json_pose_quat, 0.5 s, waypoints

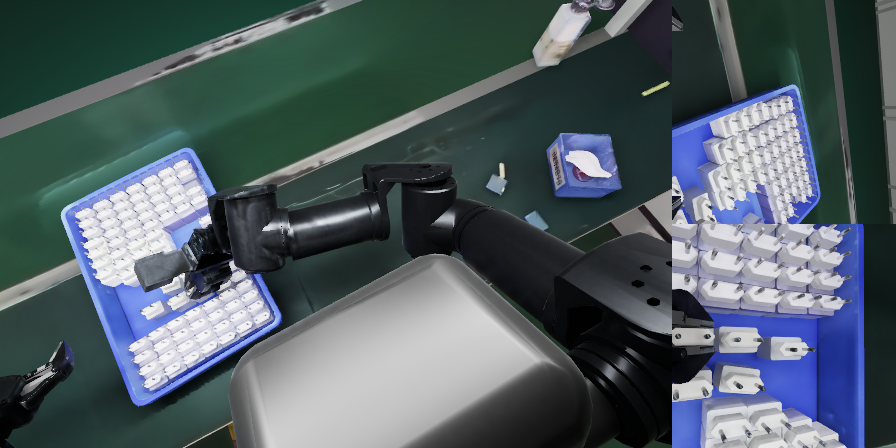R 355 211 88, -5 57 -82, 100 8 0, 14. L 345 433 220, 76 -23 -61, -28 -96 1, 107. Camera 129 8 841, 28 -14 -95, -46 -89 0
{"right": {"position": [0.355, 0.211, 0.088], "rotation": [0.222, -0.647, -0.700, -0.205], "gripper": 0.014}, "left": {"position": [0.345, 0.433, 0.220], "rotation": [0.069, 0.889, -0.124, 0.435], "gripper": 0.107}}

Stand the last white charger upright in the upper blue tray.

{"right": {"position": [0.356, 0.209, 0.087], "rotation": [0.221, -0.648, -0.701, -0.201], "gripper": 0.026}, "left": {"rotation": [0.068, 0.889, -0.124, 0.435]}}
